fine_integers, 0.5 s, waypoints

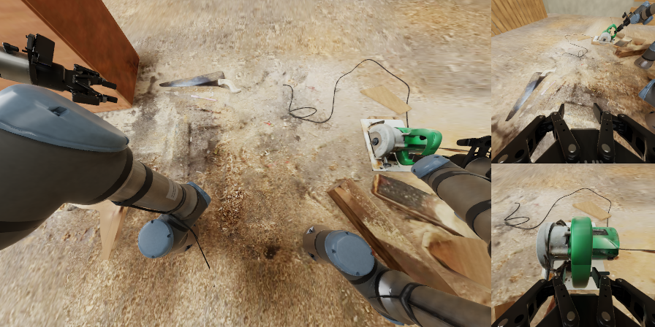R 358 -673 171, 60 1 -80, 2 -100 0, 59. L 465 501 356, 28 -65 -71, -92 -39 0, 65. Camera 68 5 765, 35 4 -93, 6 -100 -2
35834,-67343,17078,-29760,-256,-9912,5929,46452,50104,35582,21381,-14248,8865,6490

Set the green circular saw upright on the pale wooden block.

35571,-67337,17518,-29746,-248,-9888,8760,46450,50111,35563,21397,-14231,8886,6548
